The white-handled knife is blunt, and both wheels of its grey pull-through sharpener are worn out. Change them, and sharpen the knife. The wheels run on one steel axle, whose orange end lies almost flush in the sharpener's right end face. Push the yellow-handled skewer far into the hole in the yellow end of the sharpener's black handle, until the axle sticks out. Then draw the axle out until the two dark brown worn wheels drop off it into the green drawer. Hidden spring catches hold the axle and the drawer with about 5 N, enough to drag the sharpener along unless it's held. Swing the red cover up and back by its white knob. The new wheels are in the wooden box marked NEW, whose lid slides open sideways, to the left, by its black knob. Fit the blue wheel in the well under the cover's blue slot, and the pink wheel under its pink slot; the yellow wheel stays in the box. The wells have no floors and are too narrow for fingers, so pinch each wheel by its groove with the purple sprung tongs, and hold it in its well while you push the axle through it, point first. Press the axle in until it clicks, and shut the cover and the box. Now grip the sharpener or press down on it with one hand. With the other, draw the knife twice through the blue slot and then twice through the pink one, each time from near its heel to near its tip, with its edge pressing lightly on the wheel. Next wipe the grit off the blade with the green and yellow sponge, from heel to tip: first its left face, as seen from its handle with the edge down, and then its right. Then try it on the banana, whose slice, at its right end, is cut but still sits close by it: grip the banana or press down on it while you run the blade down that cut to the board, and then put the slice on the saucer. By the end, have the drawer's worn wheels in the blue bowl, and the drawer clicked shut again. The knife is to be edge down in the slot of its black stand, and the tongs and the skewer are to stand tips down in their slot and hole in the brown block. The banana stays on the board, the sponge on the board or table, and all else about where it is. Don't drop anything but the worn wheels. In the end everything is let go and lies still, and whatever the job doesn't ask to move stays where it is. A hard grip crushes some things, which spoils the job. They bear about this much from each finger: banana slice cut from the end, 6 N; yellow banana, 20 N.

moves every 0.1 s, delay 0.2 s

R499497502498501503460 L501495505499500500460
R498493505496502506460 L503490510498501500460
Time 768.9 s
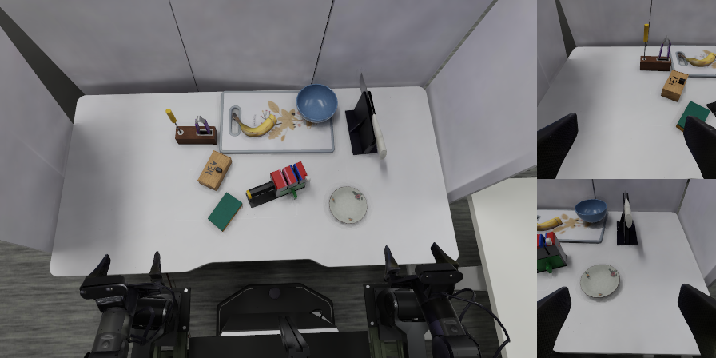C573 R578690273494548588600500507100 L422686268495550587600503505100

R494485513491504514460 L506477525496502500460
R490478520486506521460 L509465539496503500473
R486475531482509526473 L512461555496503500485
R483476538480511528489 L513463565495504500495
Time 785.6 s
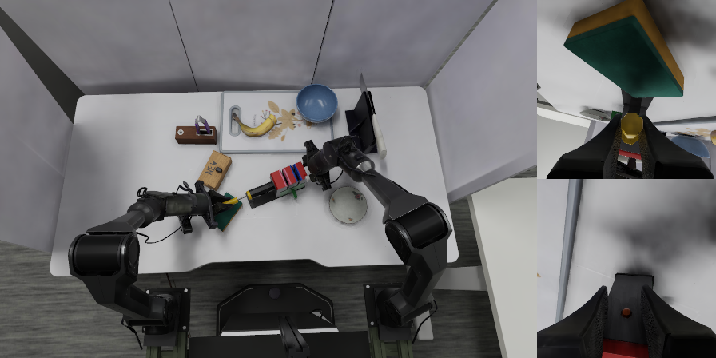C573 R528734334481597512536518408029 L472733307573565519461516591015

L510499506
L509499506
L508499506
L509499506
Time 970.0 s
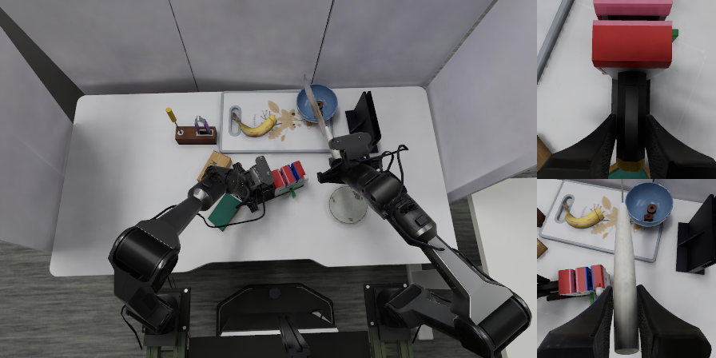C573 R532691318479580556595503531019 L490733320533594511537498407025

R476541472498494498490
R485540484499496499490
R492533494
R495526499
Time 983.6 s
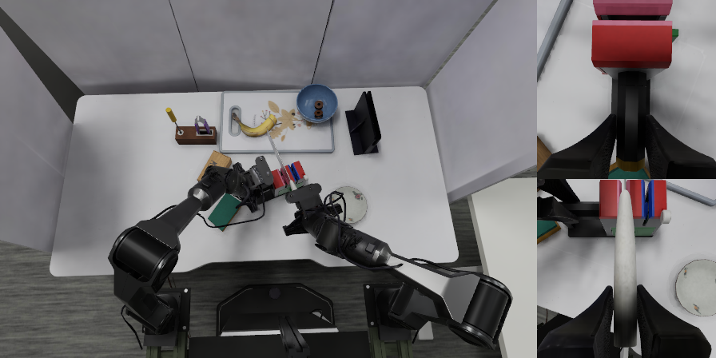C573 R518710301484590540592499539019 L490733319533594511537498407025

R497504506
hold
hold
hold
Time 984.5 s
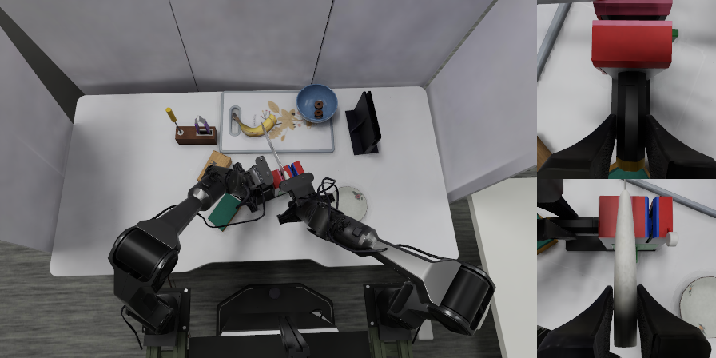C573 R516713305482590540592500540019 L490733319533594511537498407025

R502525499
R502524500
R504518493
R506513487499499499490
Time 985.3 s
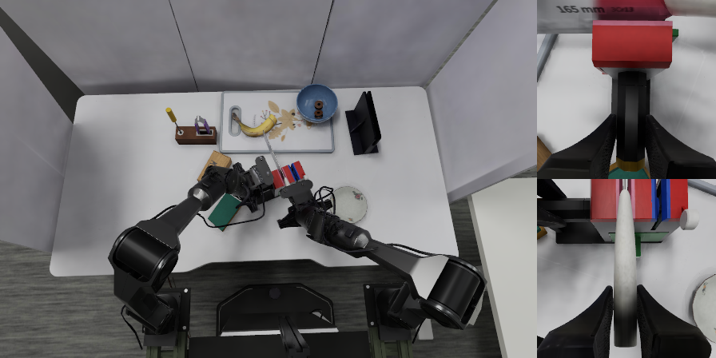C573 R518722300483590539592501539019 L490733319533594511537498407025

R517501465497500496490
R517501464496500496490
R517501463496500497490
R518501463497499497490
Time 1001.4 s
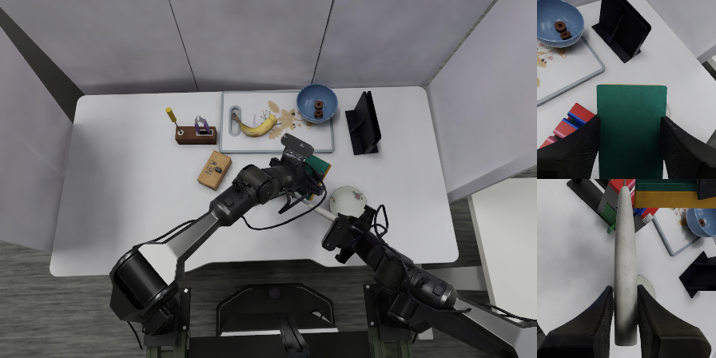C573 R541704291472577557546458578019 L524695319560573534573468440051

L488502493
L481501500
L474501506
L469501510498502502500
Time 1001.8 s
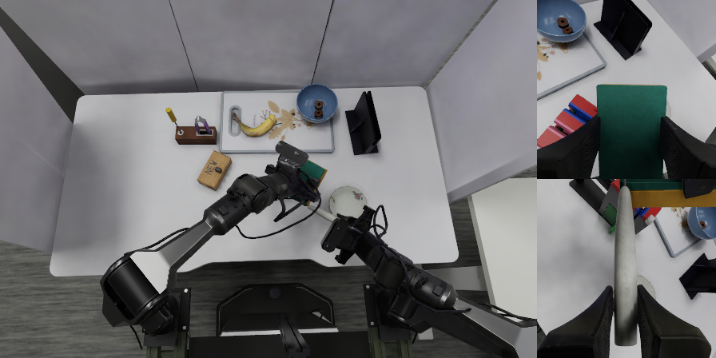C573 R540704290471577557544458579019 L521694318561571536573468440051

L467502511498502503500
L468502510498502503500
L468502509498502503500
L469503509498502503500
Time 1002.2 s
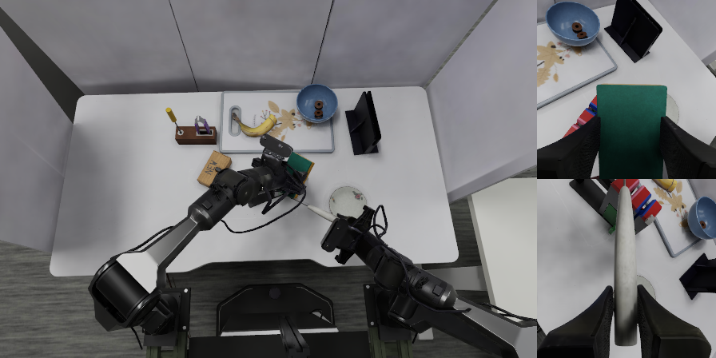C573 R540704290472577557544458579019 L512693322561570537574468440051

L469503509497503502500
L469503509497503502500
L469502509497503502500
L469501509498503502500
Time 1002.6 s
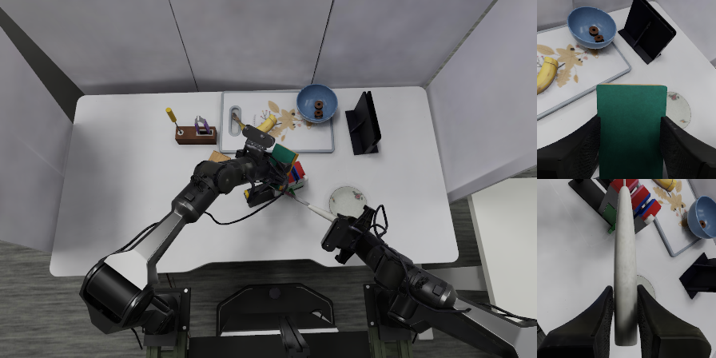C573 R541704290472577557545458579019 L503692328560571537574468441051

L469501509498503502500
L469499510498503502500
L469498511498504501500
L466496514498504501500
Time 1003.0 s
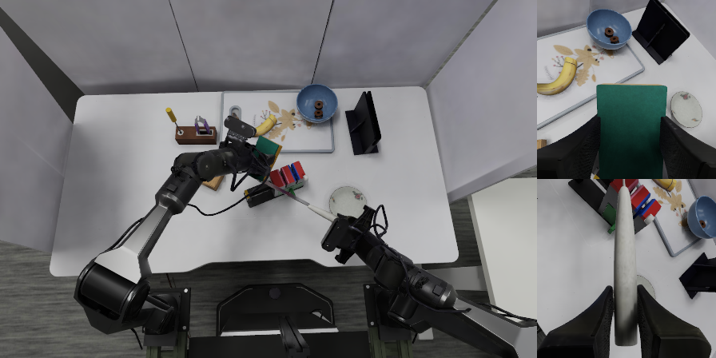C573 R541704290472577557545458579019 L492692333559571538575469442051

L464496517498504501500
L465501506497503503500
L468504494496502504500
R499500499501496498490 L474515469494500509500
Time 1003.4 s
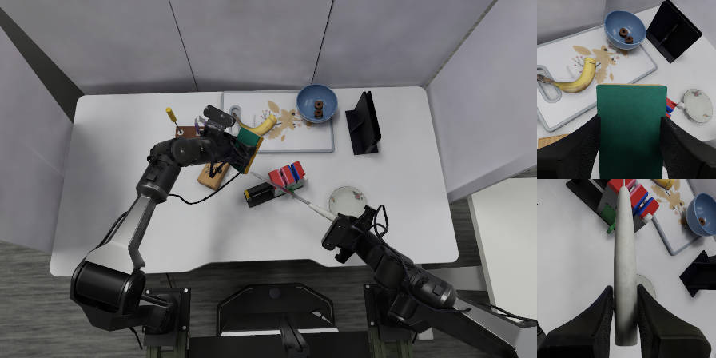C573 R541704291472577558548459578019 L480692337558573535574469441051

R499500499501496498490 L476527446492499513500
R499500499501497499490 L477542437491498518500
R499500499 L477549440491498520500
R498500499 L480558455492500523500
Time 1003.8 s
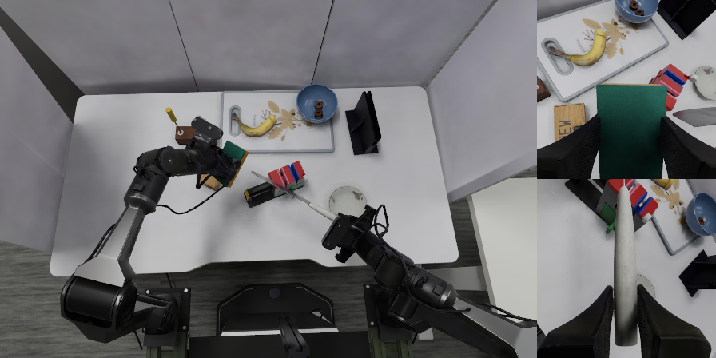C573 R541704291472577558547458578019 L472699323548582530578474443051

R498500499 L482564466492501526500
R499500498 L489564482494502522500
R498500498 L495564493496502517500
R498500499 L498560500498501509500
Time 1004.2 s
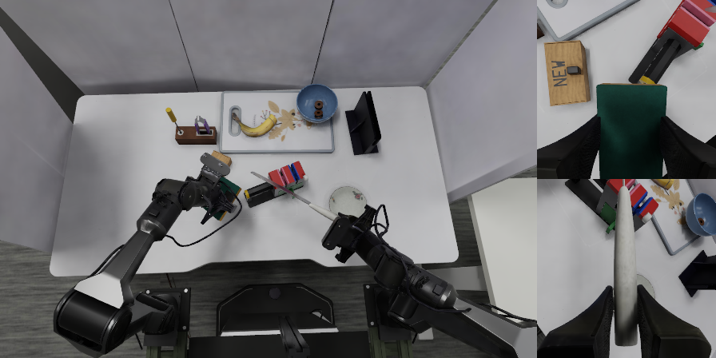C573 R541704291472577558547458578019 L467718309524595521582491444051

R498500499 L500555501499500504500
R498500498 L500548501
R498500498 L500542501
R498500499 L501531500
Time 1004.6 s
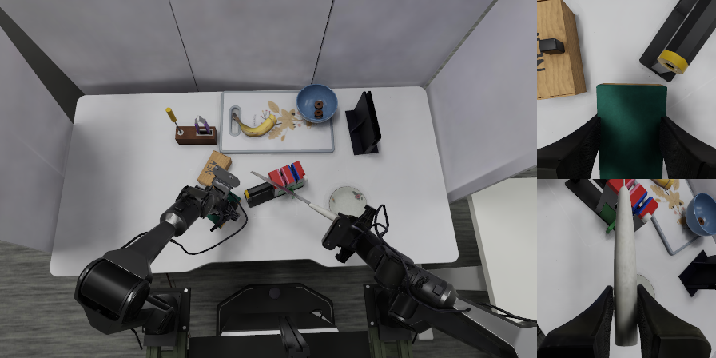C573 R541704291472577558547459578019 L466738309517597519582497443051

R498500499 L501523500
R498500498 L500514499
R498500498 L500508498
R498500499 L500504497
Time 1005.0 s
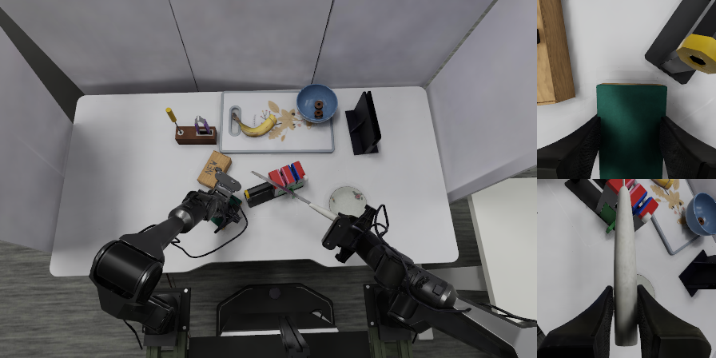C573 R541704291472577558547459578019 L466744310517597520582497443051

R498500499 L499503497
R498500498 L499504497
R498500498 L499504497
R498500498 L499503497
R498500498 L499503497
R498500499 L499503497
L499503497
L499504497
L499503497
L499503498
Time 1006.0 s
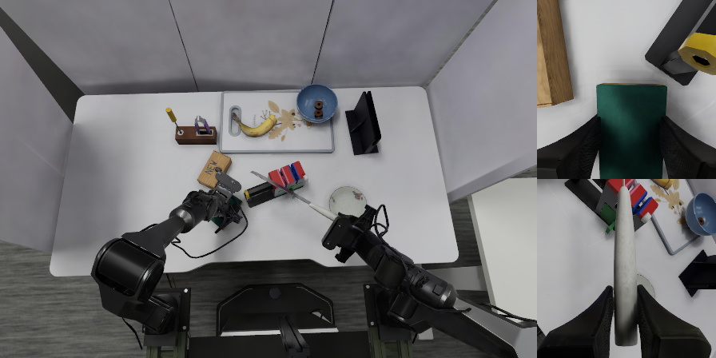C573 R541704291472577558547459578019 L466745310517597520582497443051

L499502498
L499502498
L499502498
L499502498
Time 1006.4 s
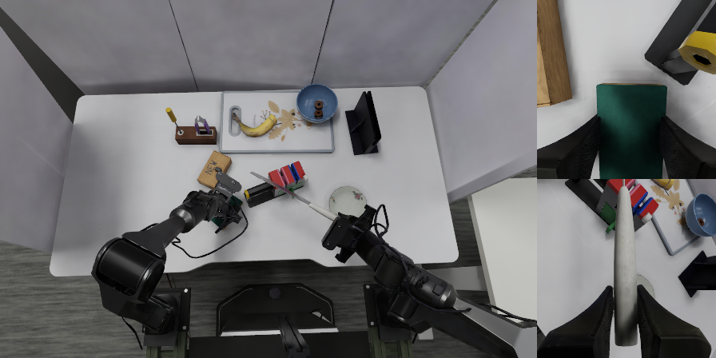C573 R541704291472577558546458578019 L466745310517597519582497443051

L499502498
L499502498
L499501498
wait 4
R499498506498502499490 L499501499500500500532
R498495512495504498490 L499501499500500500532
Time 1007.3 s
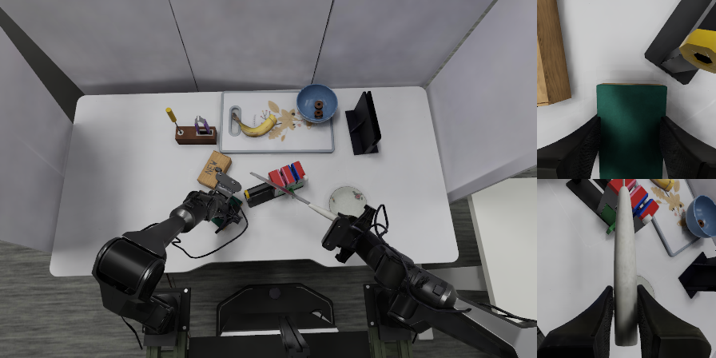C573 R541704291472577558546458578019 L466745310517597519582496443050

R494491531489509497490 L500500500500500500521
R491489546484514495490
R491494560479514496490 L500492500
R492500566476513499490 L499485499
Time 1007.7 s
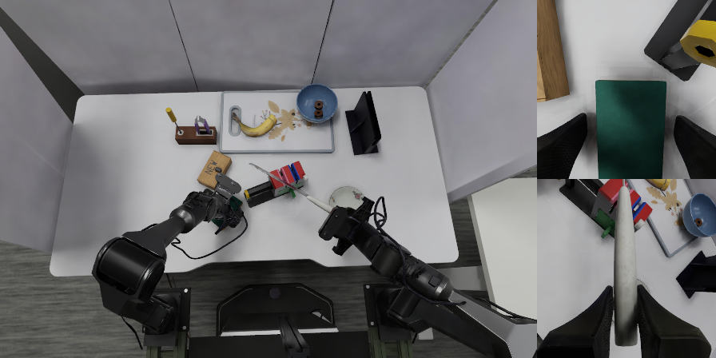C573 R538701299477582553550463578019 L466746309517597518582496443082

R496506570476510503490 L498470499501501500471
R499511570477508506490 L497456501502501499471
R504516568480505510490 L507453521505503497482
R508519567482503512490 L517454542508505495500
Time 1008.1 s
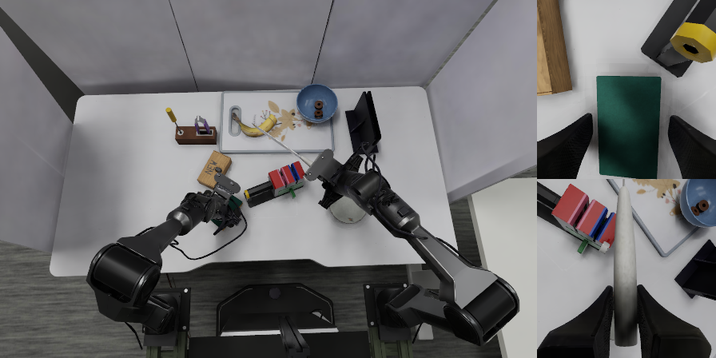C573 R535701324483592535562482577019 L465740307517597517582495443056

R509524552486500512490 L526459559510507494500
R507527537490499510490 L530463566510508494500
R503532518493499507490 L530469568509509494500
R500534507496499504490 L530473570509510494500
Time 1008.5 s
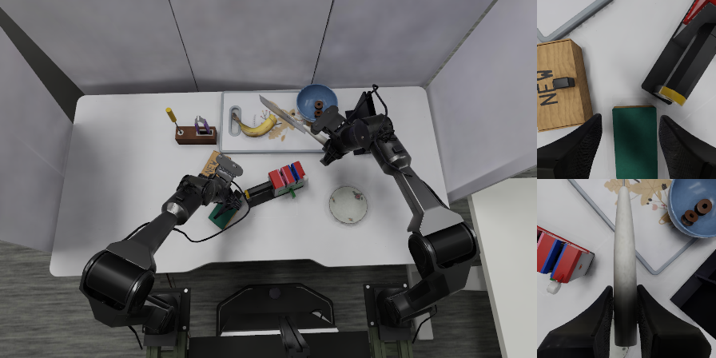C573 R539709344474594522565500576019 L472727323524594523578496438053

R497529502498499503490 L529480572508511494500
R497526500 L528485573508512494500
R497517499 L526497572508513495500
R497509499 L524507571507514495500
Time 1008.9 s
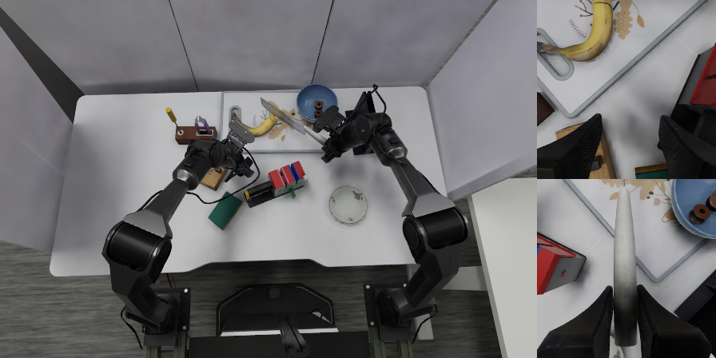C573 R539719346472594519564504577019 L482723349534590528569497427053

R498504499 L521519558506512496500
R498502499 L518526546504509497500
R498502498 L515522528503505498500
R498502498 L513515518502502499500
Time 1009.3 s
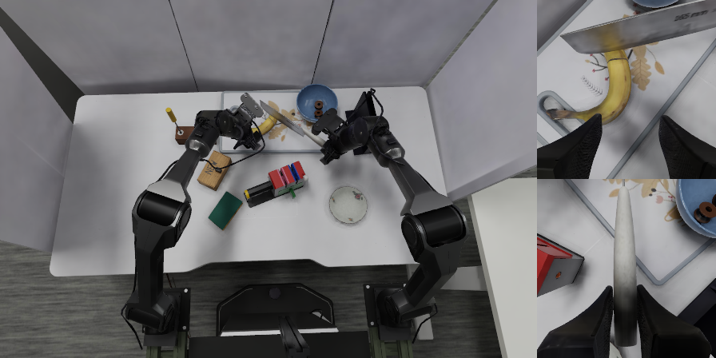C573 R539720346471594519564504577019 L488732367540588527559498419053

R498502498 L508503510
R498502498 L505495508503500499500
R498502498 L504491505
R499502499 L504490505
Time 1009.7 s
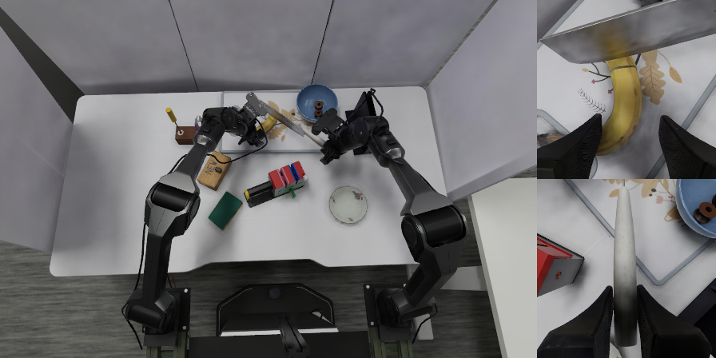C573 R538720346471594519564504577019 L489737370540588526558497419053

R500502499 L504490504
R500502499 L504490504
L504490504
L504491505
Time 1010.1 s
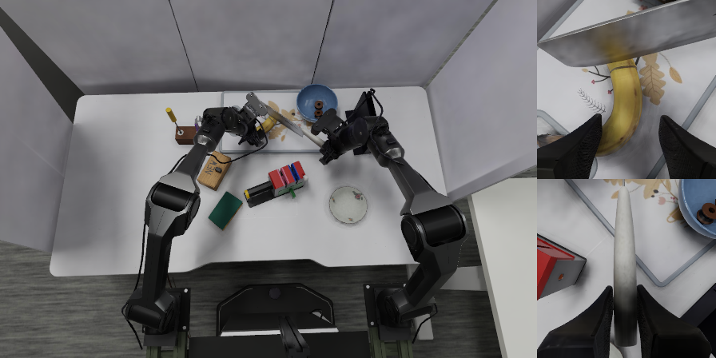C573 R538720346470594518564505577019 L490737370540588526558497419053

L503491505
L503491504
L502492504
L502492504
L502492504
L502492504
L502492504
L502493503
L502494503
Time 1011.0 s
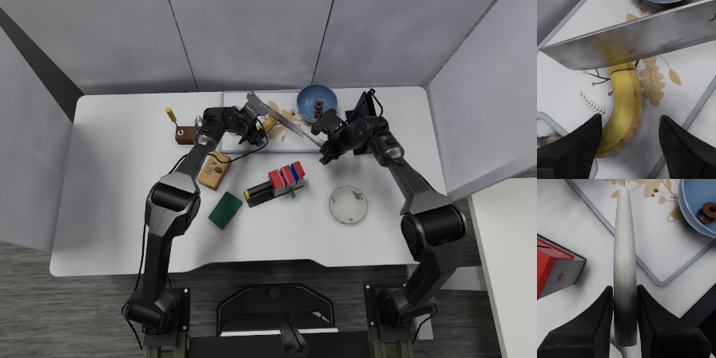C573 R538721346470594518564505577019 L490736371541587527558498419053

L501496502
L500496502
L500497501
L500497501
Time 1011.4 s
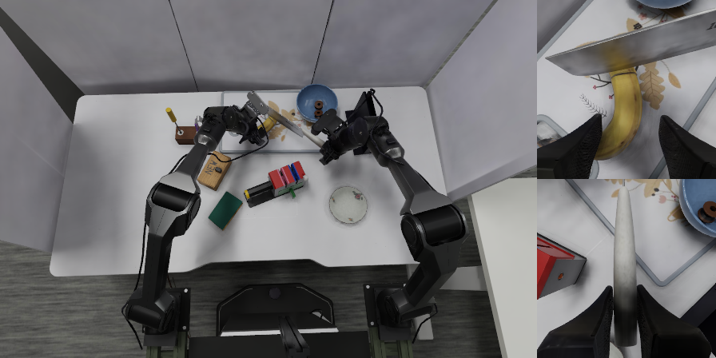C573 R538721345470594518564506577019 L491735371541587527558498419053

L500498501
L500497501
L500497501
L500498501
L502502503501501499500
L505507505501502499500
L508515508501503499494
L510522509500504500494
R499503499500501500490 L510521506499503500500
R498506498500502500490 L509518503
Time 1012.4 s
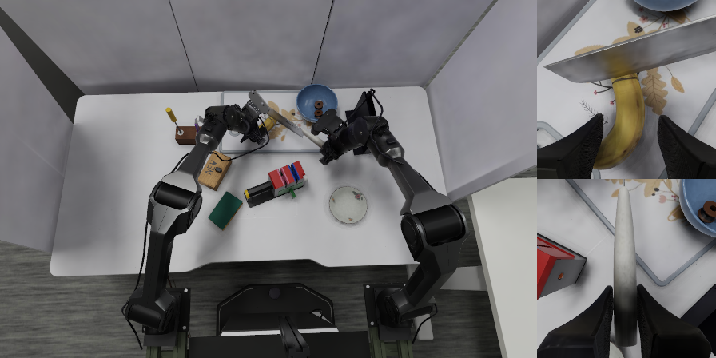C573 R538721345470594518564506577019 L492738374542586528556499417047

R497508496500503501490 L505511500
R496510497501504501490 L503506499
R495509498502504501490 L501504498499501500480
R494507499503504501490 L501503498499501500480
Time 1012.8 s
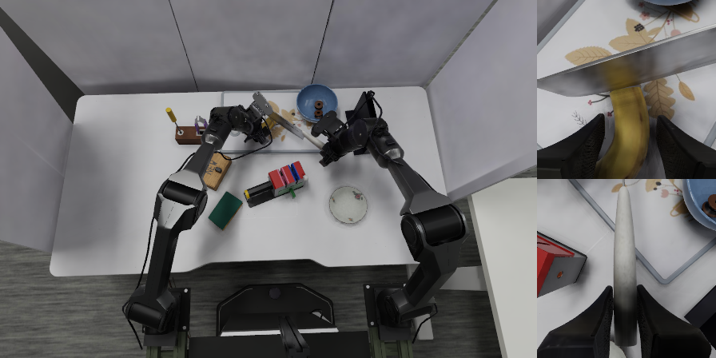C573 R538723344471594517566507575019 L494742375543586527555499417047

R494503500503502501490 L500503498499501500489
R495499500503501501490 L500503498
R496497501 L500502498
R497496501 L500502498
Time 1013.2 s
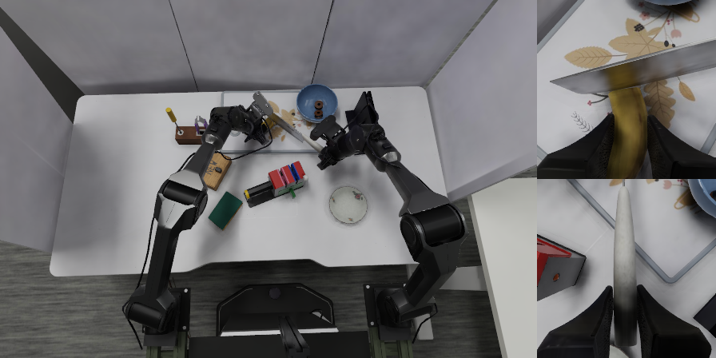C573 R538726343471594518568507573019 L494742375543586527555499417028

R497499502 L500503498
R497502502 L500503498
R497505502 L500502498
R497507502 L500502498
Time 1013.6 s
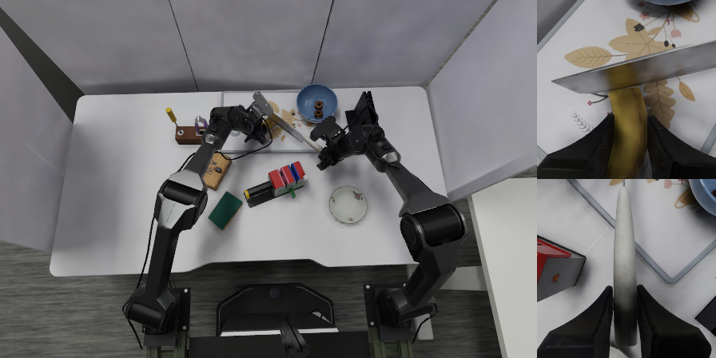C573 R538727343471594518568507573019 L494742375543586527555499417028

R498507503 L500503498
R500506504 L500502498
R500506504 L500503498
R501506504 L500503498
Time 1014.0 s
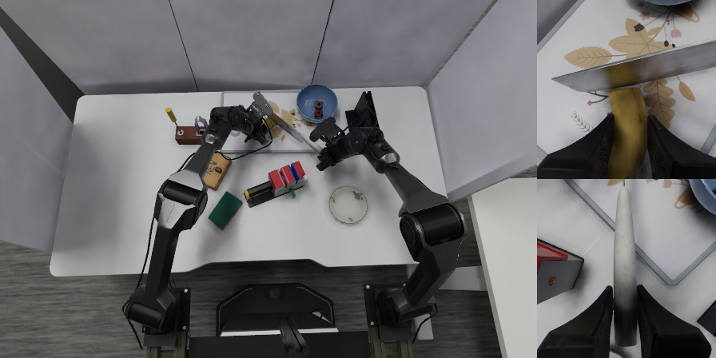C573 R538729344470594519569507572019 L494742375543586527555499417028

R500508503 L500503498
R499511502 L500502498
R499514502 L500502498
R499515501 L500502498
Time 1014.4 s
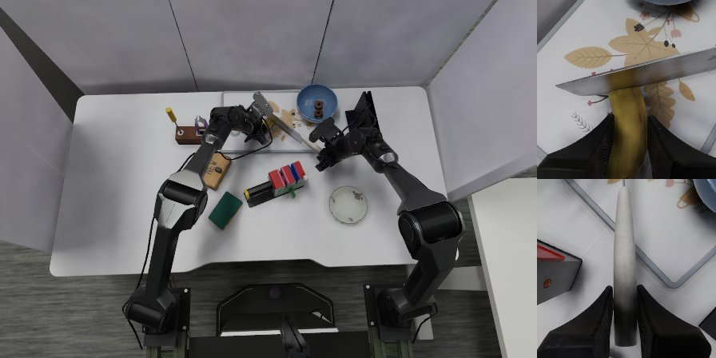C573 R537731344470593519568507573019 L494742375543586527555499417028

R499516501 L500502498
R499516502 L500503498
R499515502 L500502498
R500516501 L500502498
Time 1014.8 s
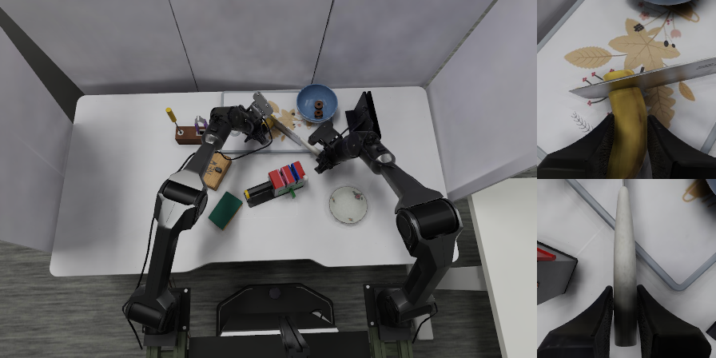C573 R537735344470593520568507573019 L494742375543586527555499416028

R501513499 L500502498
R501510498 L500502499
R501508497 L500503498
R501508497 L500502499
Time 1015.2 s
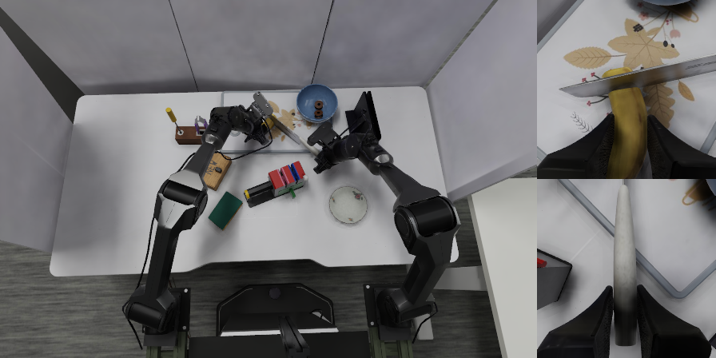C573 R537737345469593521568506573019 L495742375543586527555499416028

R501508497 L499502499
R501507497 L500502499
R501507497 L500502499
R501507497 L499502499
R501507497 L499502499
R501507497 L499502499
R501506497 L499502499
R501505497 L499502499
R501503497 L499502499
R501502497 L500502499
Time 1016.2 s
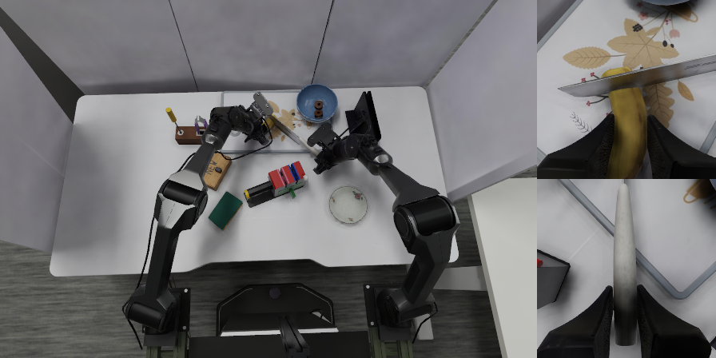C573 R537738345469593521568506573019 L495742375543586527555499416028

R500502498 L500502499
R500501498
R500501498
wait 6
R500498499498500498490
R500496500497500497490
R500492502496500496490
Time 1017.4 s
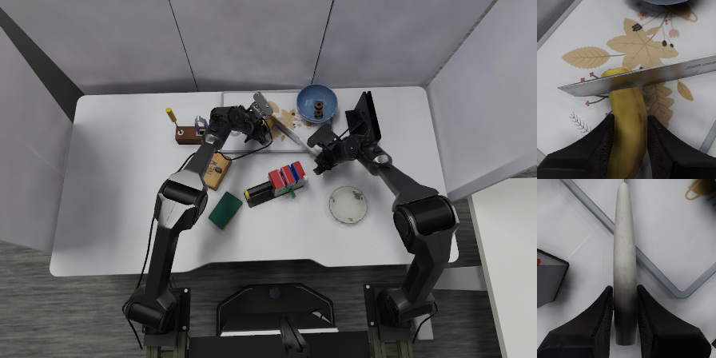C573 R537739345470593521568506573019 L495743375543586526555498416028

R500489503496500496490
R504490506497501497490
R508492509
R512494513
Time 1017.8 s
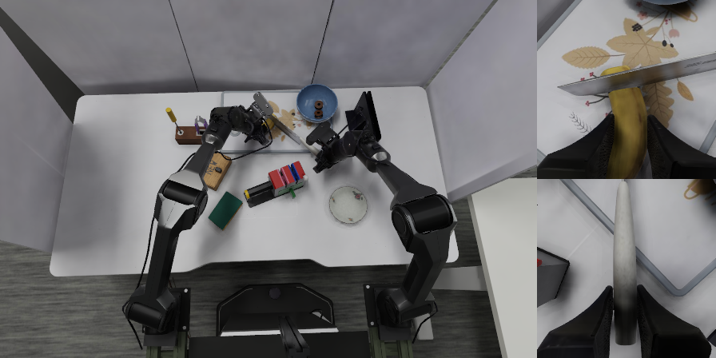C573 R537737345473595517568506573019 L495743375543586526555498416028

R515495516
R516495517
R515494517
R508487511 L500500500500500500518
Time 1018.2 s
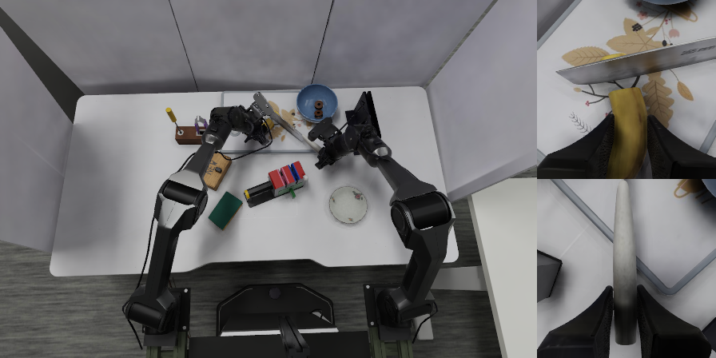C573 R540737348474595515569507572019 L495743375543586526555498416028

R502480505 L500500500500500500518
R499459503 L500499500500500500511
R499440504503499500490 L500497502
R502426506504501500490 L497490500
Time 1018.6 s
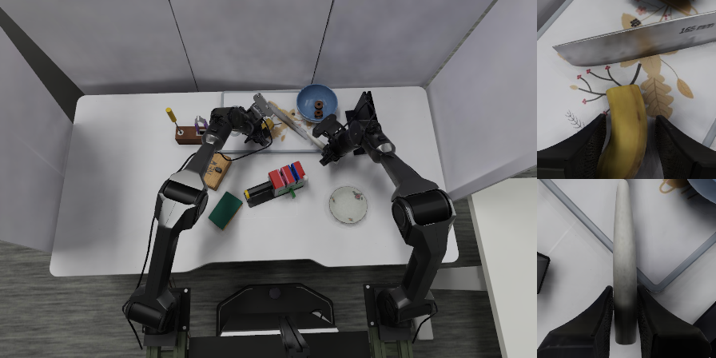C573 R543736349475596513569508572019 L495744374543587525554497416046

R504422507506503500490 L494483498
R515432505507510500490 L491476496502499500500
R525442504507516500490 L488469496502498500500
R539454502508524500490 L491472501503493500500
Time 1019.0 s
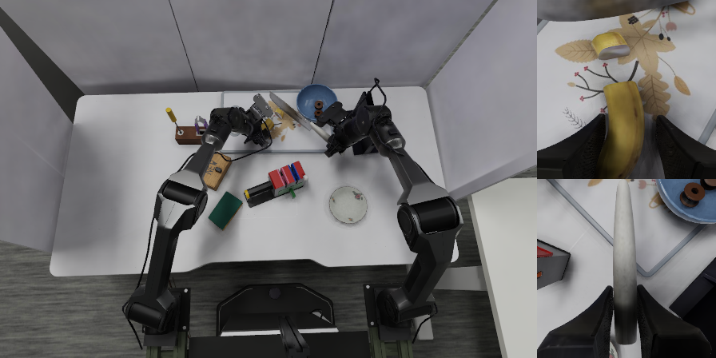C573 R544717349477596515571506571019 L494742372543587524554497416046

R551461503510531500490 L495478506504489500500
R558466500512535500490 L501487511505484500500
R559469499514536501490 L506491516507482499500
R554473497515533501490 L513491517508480497500
